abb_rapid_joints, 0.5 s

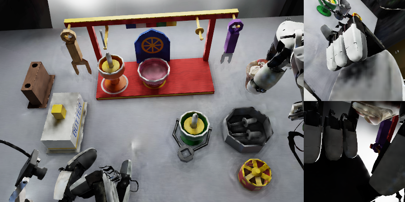R joints -35 -70 65 90 63 -116, 518 -198 69, 45 53 -72, -82 57 -9, 65, tips 41 119 70, 45 28 77, 27 74 5, 40 74 -9, 51 73 -27. L joints 78 -72 70 41 -72 153, 338 119 60, 74 -27 -62, -34 -94 1, 49, tips 34 -110 71, 35 -35 74, 12 -75 5, 24 -76 -10, 38 -78 -26. Camera 168 25 491, 56 3 -82, -2 -100 -5
T_ROB_R: MoveAbsJ [-34.8,-69.7,64.5,89.8,62.8,-115.7], vmax, fine, tool0;
T_ROB_R: g_MoveTo 65.1;
T_ROB_R: Set_thumb [41.3,118.5,70.3];
T_ROB_R: Set_index [44.5,28.1,77.5];
T_ROB_R: Set_middle [26.9,74.4,4.6];
T_ROB_R: Set_ring [40.2,74.3,-9.0];
T_ROB_R: Set_little [51.3,72.9,-27.1];
T_ROB_L: MoveAbsJ [78.1,-71.7,69.6,40.8,-72.1,153.0], vmax, fine, tool0;
T_ROB_L: g_MoveTo 49.2;
T_ROB_L: Set_thumb [33.7,-110.1,71.5];
T_ROB_L: Set_index [34.8,-35.1,73.7];
T_ROB_L: Set_middle [12.3,-74.6,4.9];
T_ROB_L: Set_ring [24.2,-76.5,-9.7];
T_ROB_L: Set_little [38.0,-77.5,-25.9];

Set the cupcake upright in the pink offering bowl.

T_ROB_R: MoveAbsJ [-26.2,-73.8,51.3,95.4,79.6,-121.9], vmax, fine, tool0;
T_ROB_R: g_MoveTo 44.4;
T_ROB_L: g_MoveTo 45.7;
T_ROB_L: Set_thumb [33.6,-110.6,71.6];
T_ROB_L: Set_index [34.8,-34.7,73.8];
